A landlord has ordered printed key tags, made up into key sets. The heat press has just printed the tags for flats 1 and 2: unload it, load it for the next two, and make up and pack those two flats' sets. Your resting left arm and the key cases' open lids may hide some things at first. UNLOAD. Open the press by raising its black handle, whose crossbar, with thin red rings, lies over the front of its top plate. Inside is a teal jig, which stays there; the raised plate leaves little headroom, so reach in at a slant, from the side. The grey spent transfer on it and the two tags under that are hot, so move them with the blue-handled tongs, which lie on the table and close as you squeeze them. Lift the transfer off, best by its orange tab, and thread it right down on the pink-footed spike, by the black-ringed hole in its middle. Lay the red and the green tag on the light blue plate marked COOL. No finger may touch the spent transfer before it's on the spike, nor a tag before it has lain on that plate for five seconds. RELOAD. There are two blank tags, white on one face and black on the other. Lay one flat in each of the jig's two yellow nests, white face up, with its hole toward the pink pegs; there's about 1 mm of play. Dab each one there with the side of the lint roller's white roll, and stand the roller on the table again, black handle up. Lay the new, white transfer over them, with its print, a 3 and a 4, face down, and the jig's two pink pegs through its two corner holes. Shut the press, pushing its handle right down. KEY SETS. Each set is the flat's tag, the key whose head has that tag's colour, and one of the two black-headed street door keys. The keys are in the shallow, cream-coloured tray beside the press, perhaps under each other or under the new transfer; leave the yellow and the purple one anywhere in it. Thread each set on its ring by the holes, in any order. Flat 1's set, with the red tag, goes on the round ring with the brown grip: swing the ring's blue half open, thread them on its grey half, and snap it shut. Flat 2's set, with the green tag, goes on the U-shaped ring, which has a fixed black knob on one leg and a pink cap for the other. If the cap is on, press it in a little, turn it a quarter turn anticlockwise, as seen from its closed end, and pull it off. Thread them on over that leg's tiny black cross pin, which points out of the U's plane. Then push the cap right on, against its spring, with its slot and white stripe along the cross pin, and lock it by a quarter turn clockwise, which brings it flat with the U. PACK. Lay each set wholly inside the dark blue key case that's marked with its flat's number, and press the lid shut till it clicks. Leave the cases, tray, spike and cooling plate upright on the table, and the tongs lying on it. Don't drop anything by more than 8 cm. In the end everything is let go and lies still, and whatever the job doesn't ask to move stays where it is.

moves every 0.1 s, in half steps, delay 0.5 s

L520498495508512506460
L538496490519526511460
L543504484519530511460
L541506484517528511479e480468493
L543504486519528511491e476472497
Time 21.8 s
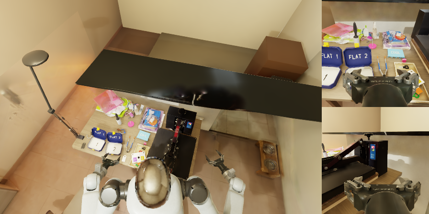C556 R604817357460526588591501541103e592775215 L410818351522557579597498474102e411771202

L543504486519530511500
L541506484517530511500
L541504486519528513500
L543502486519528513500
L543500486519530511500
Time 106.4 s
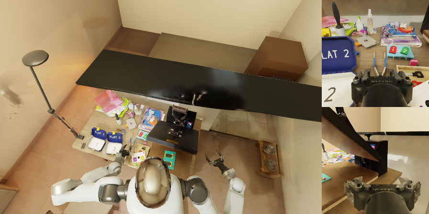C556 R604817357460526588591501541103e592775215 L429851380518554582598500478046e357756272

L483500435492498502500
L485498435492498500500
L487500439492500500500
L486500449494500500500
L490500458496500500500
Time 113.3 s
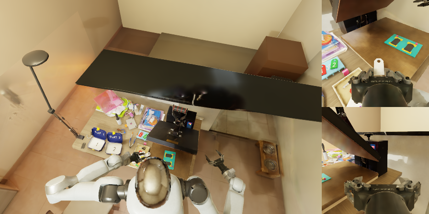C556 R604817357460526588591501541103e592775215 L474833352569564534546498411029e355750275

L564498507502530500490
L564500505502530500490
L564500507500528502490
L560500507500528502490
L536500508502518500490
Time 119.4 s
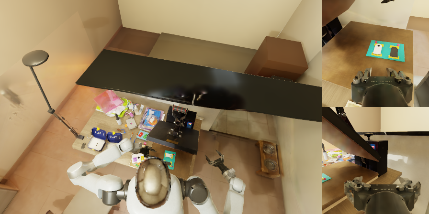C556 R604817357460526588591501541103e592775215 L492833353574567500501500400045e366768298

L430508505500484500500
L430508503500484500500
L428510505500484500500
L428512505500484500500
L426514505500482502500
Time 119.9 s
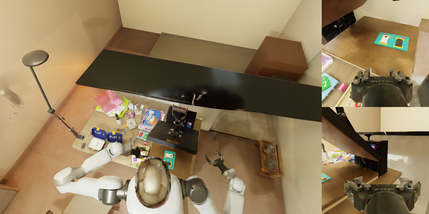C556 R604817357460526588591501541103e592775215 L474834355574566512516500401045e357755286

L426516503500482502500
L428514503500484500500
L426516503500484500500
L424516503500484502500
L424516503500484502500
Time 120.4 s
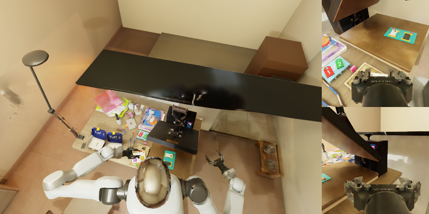C556 R604817357460526588591501541103e592775215 L457835357573565524530501405045e353740279

L426514503500482502500
L424514501500482502500
L426514501500484500500
L424514503500484500500
L424514503500482502500
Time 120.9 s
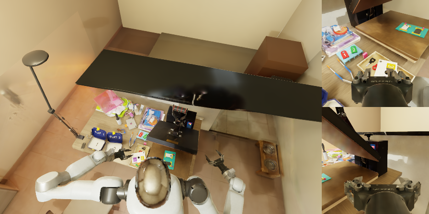C556 R604817357460526588591501541103e592775215 L439838359569564535544501410045e352728275

L424514503500482502500e502470510
L426514501500484500500e503476512
L424512503500484502500
L422512503500484502500
L424512501500484502500
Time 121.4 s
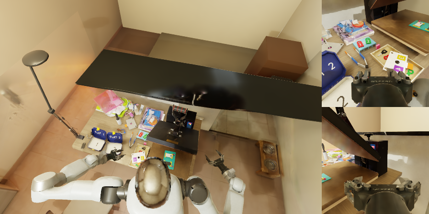C556 R604817357460526588591501541103e592775215 L422840360563562546558501418045e352721274

L424514501500484502500
L426512501500484500500
L424512501500482500500
L424512501500482502500
L426512499500484502500
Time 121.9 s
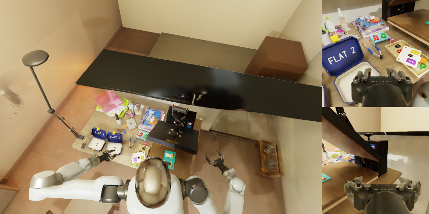C556 R604817357460526588591501541103e592775215 L404842362556561555569501428045e353716276

L426512501500484500500
L426512501500484500500
L428512501500484500500
L428512499500484502500
L428514499500484502500
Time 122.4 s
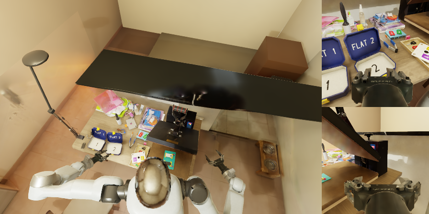C556 R604817357460526588591501541103e592775215 L388845363548561563579501439045e353716276

L428512501500484500500
L428512501500484500500
L426512501500484500500
L428512499500484500500
L426510499500482500500
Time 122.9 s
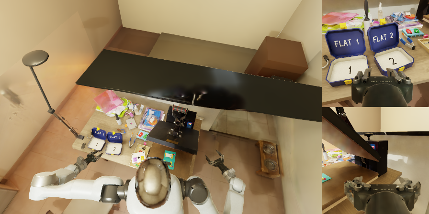C556 R604817357460526588591501541103e592775215 L367847364537560571588502453045e353718276

L428510499500484500500
L428512499500484502500
L426512501500482502500
L428512499500484500500
L434510499500486500500
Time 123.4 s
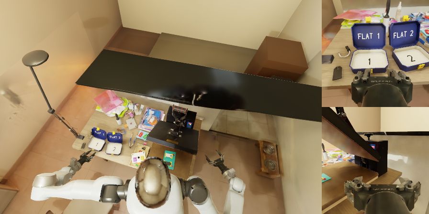C556 R604817357460526588591501541103e592775215 L349849366527559577594501467045e352722276

L440508501500486500500
L454506502500490500500
L476504499
L478500501500496502500
L476502501500494500500
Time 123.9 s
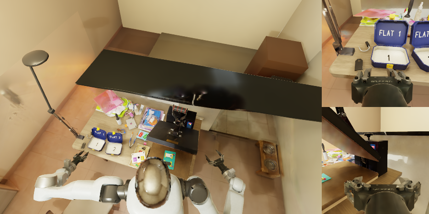C556 R604817357460526588591501541103e592775215 L332852366515558580598500481045e352727276

L478504501500494500500
L482502501
L484502503500496500500
L484500503
L486502501500496500500
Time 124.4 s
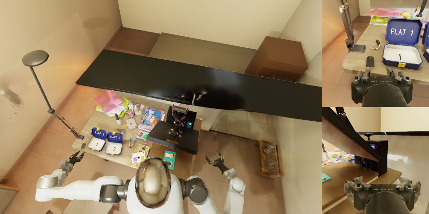C556 R604817357460526588591501541103e592775215 L323853366510558581599500488045e352731276

L484502501
L490502500500496500500
L494500500
hold
hold
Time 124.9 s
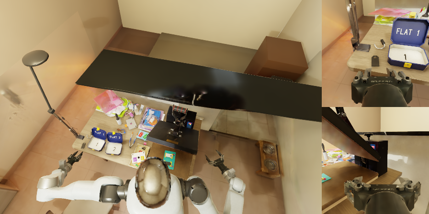C556 R604817357460526588591501541103e592775215 L319853367507557582600500492045e352732275

hold
L501510516
L501522532
L502524540
L496518534
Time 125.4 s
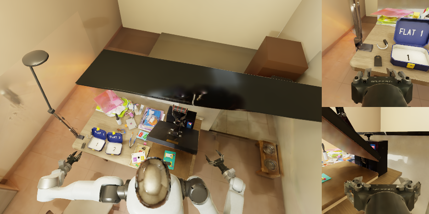C556 R604817357460526588591501541103e592775215 L317853367505557582600500494045e352733275

L493512526
L495510520
L497512516
L497510514
L497508512
L498504508
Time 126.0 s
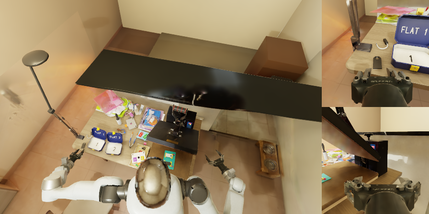C556 R604817357460526588591501541103e592775215 L318859374505557582600500494045e353741276

L500506508
L500508510
L500510510
L498504504
hold
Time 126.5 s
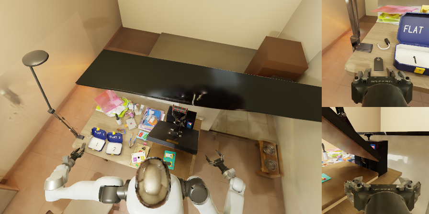C556 R604817357460526588591501541103e592775215 L318861377505557582600500494045e354745277

L498500500502500500472
L498500500502500500472
L498502500500500500481
L500502500500500500489
L500502500500500500489
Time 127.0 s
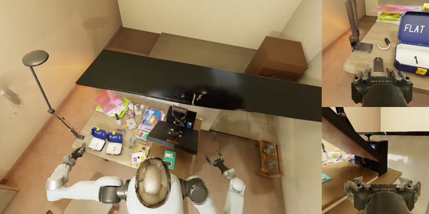C556 R604817357460526588591501541103e592775215 L318863379505557582600500494045e354748277

L502500500500500500489
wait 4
R474500491496492504460 L502470500
R447500482492484506460 L504442498500500502490
R459500488496488504460 L502452502
R459500488496488504473 L532466505504504508490
R445500482492484508485 L554462504507506514490
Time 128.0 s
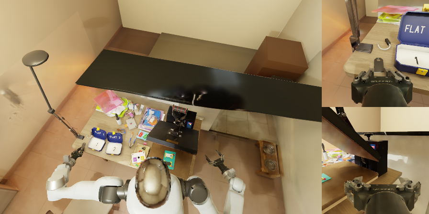C556 R604817357460526588591501541103e592775215 L317862379505557582600500494029e354748277

R457498488494488506493 L542468502504506510490
R455500488494488504500 L550478502505506512490
R441500481492482508500 L558478501507506518490
R431498477492480510500 L574474505511508518490
R433500479492480508500 L576480503511510518490
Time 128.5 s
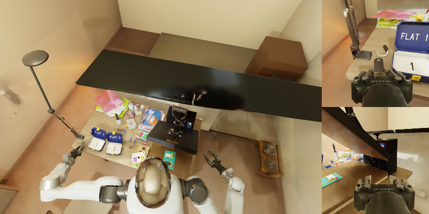C556 R596817354451528583587506549053e593773214 L319854379503556583600504494029e353738276

R431500479492480508500 L576486499509510518490
R433498479492480508500 L572484499511508520490
R433500477490480508500 L574484497513508519490
R433500477490480508500 L574486495513508517490
R431498477492480508500 L572488493515510515490
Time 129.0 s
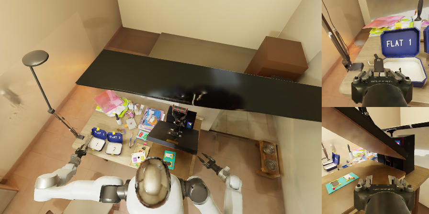C556 R582817350438529573579515560047e596770215 L331845380499550587597521489029e352727276

R431498477492480508500 L574490491517510515490
R431496479492480510500 L569490487517510517490
R433496479492480510500 L569490485517512517490
R433498479492480508500 L565490483519512515490
R433496479492480508500 L563490483521512515490
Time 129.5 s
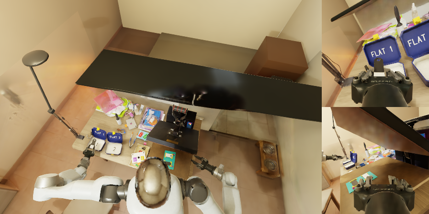C556 R564818343423529557564526572047e601768217 L351841380497538592589543484029e352726276

R431496477492480508500 L563490481521512515490
R433496477492480508500 L561490481521512515490
R433496477492480508500 L557490481519514517490
R433496479492480508500 L557490481521514517490
R433496477492480510500e524510543 L555490482521512517490e509548476
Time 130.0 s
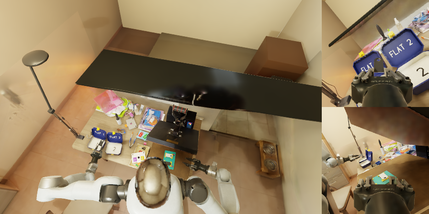C556 R547818338413526541548537579047e606768222 L369837377504521598578560484029e352734275

R433496477492480510500e524512545 L557492479521512517490e511548471
R435500479492480508500 L553486482523512517490
R435498479492480508500 L555488484523512517490
R463500488494488504500 L555488484523514517490
R490500496 L555488484521514517490
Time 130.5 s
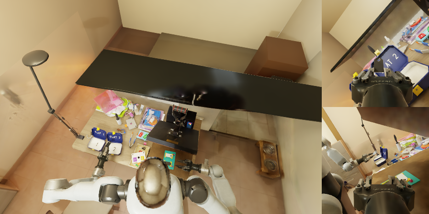C556 R530817332405521524531546583047e611771230 L387833372515503599566574487029e354745274

L555488484521512517490
L559488481523514515490e517542473
L557490483523514515490e519542469
L549490484523510517490
Re510490506 L555488484523512517490
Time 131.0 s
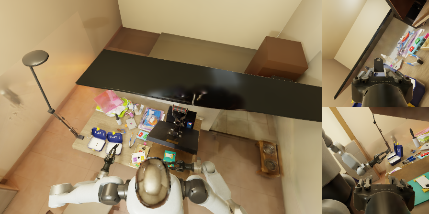C556 R516816327402516509516552584047e614775239 L404830366530486595552585496029e357756269

Re510490506 L559488483523514517490
L557488483523514517490e517528483
L557488483523514517490e517528479
L555488484523512517490
L555488484523512517490
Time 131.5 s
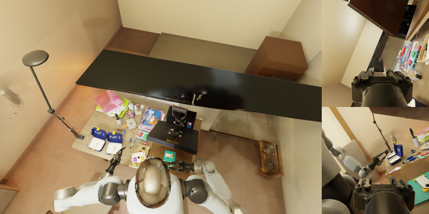C556 R517817327402516509516552584047e614775239 L421826360545473585539592508029e360765265

L559488483523514515490
L559488483523514515490e514524495
L559488483525514515490e516524493
L557488483525514515490
L559488483525514517490
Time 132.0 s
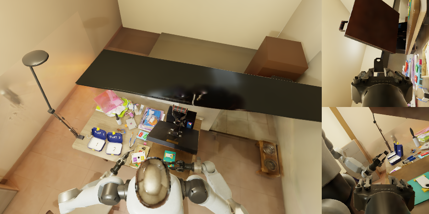C556 R517817327402516509516552584047e615774240 L436823355560466572527594522029e364771263

L559488483525514517490
L563486479525516513490
L563486479527516513490e512518507
Re508492504 L563488481527516515490e510518508
Re508492504 L559486483527514515490
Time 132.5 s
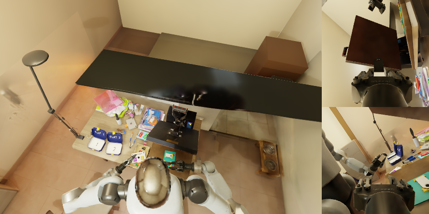C556 R517817327402516509516552584047e615774240 L454820349576462553517590541029e367776263

L559484483527516513490
L563486479527518513490
L565488479527516513490
L563488479527516513490
L538490488514510507490
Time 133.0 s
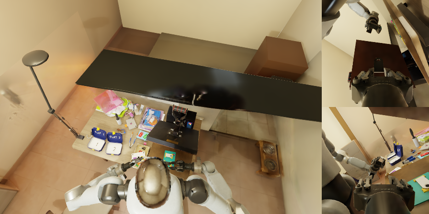C556 R517816328402516509516552584047e616773240 L469818343587463533512581557029e369779266

L532492493514508505490
L539500486516510509490
L540492490516510507490
L522492493508506504490
L518496495506504502490
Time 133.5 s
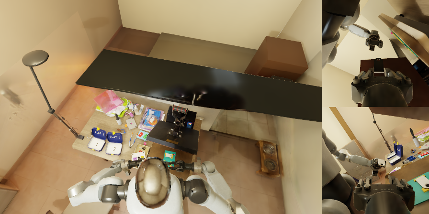C556 R517817327402516509516552584047e616773240 L486816337595471510513566574029e370782273

L520500493508504504490
L522496495508504504490
L518496495508504504490
L514496497506504502490
L514498497504504502490
